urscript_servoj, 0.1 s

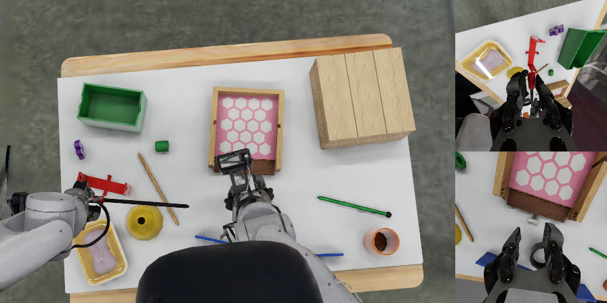R joints -90 -79 52 -101 -87 30 58, 325 -58 45, 49 9 -87, 18 -98 0, 45. L joints 30 -21 0 -122 -114 28 52, 314 264 148, 25 -3 -97, 96 -15 25, 13. Camera 186 -9 1345, 17 -1 -99, -8 -100 0
servoj([-1.5774, -1.3824, 0.9037, -1.7684, -1.5196, 0.5220, 1.0086]) # right
rq_move(160) # right
servoj([0.5187, -0.3597, -0.0001, -2.1313, -1.9936, 0.4875, 0.9113]) # left
rq_move(227) # left

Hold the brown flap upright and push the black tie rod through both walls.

rq_move(161) # right
servoj([0.4996, -0.4368, -0.0093, -2.0017, -1.9874, 0.5200, 0.8638]) # left
rq_move(255) # left
